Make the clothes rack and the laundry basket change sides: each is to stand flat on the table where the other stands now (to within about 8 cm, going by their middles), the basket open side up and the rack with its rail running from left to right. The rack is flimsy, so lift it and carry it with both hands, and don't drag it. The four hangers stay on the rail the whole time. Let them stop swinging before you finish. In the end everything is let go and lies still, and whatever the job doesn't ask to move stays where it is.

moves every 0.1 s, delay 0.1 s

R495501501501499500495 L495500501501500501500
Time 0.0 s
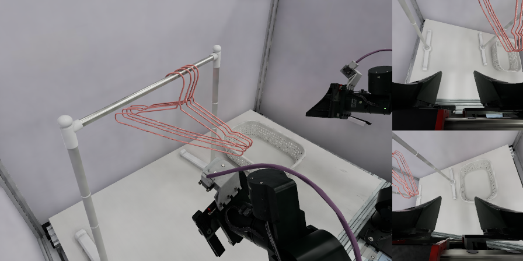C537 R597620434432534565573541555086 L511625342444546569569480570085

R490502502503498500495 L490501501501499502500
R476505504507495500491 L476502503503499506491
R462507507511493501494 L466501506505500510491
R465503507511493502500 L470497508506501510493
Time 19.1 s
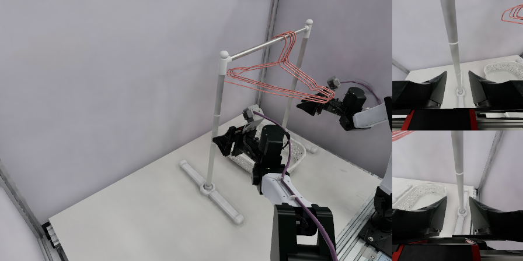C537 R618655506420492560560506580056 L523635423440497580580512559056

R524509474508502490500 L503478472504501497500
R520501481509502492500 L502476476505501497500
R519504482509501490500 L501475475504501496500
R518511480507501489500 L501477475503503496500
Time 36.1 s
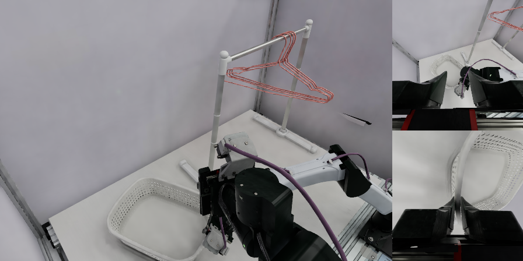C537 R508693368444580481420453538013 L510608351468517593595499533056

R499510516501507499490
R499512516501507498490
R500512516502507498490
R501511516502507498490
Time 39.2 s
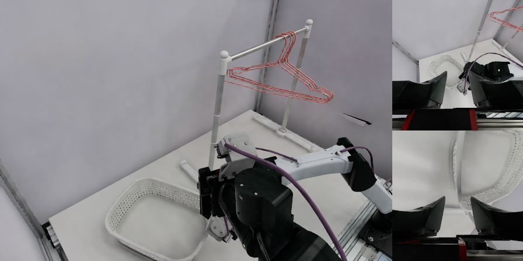C537 R514685373447584486420457543066 L510608351468517593595499533056

R498467496499499506500
R496466496499499507500
R495466495499499508500
R495466495499499508500
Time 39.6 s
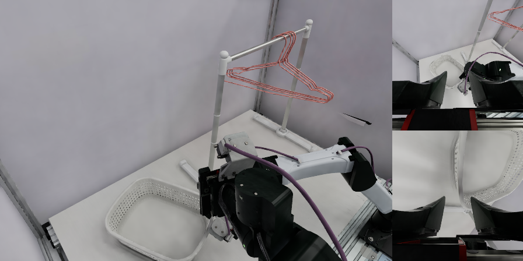C537 R515685374449585486420459543066 L510608351468517593595499533056

R495467496499499507500
R495473496499499506500
R497485497499499504500
R501500498
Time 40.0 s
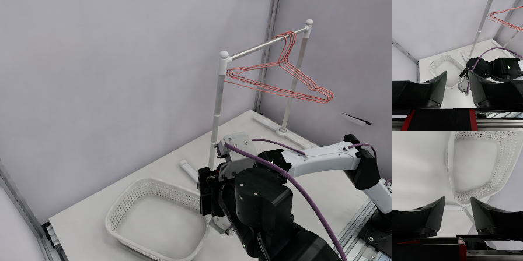C537 R513674373442580485423452543066 L510608351468517593595499533056

R502509499
R502513499
R502512499
R501511499
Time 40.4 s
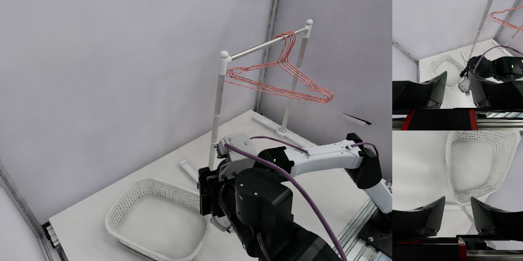C537 R514675373442580485423453543066 L510608351468517593595499533056

R499508499
R499505499
R499505500
R499505500
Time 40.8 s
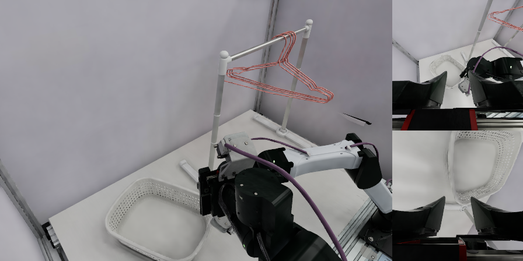C537 R514676373443581485423454543066 L510608351468517593595499533056

R498503500
R498502500
R499502500
R499502500
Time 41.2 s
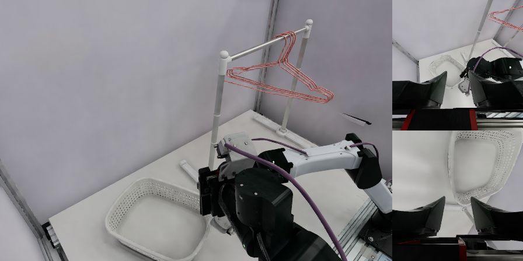C537 R514676372443581485423453543066 L510608351468517593595499533056

R499502500
R499502500
R499502500
R499502500
R499502500
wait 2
R499498500
R499497500
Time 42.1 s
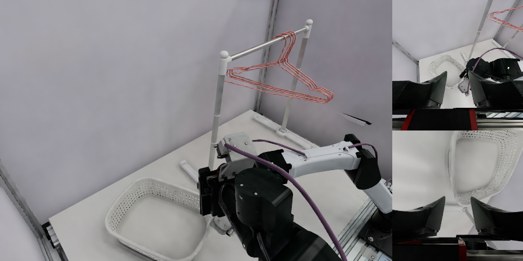C537 R514677372444581485422454543066 L510608351468517593595499533056

R499496500
R499496500
R500497500
hold
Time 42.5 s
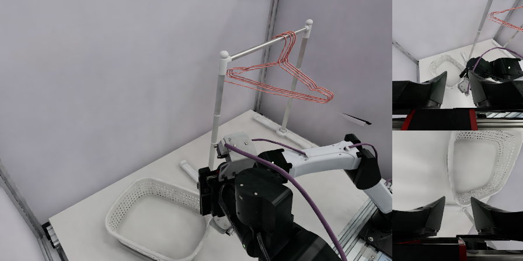C537 R514676372443581485423453543066 L510608351468517593595499533056

done
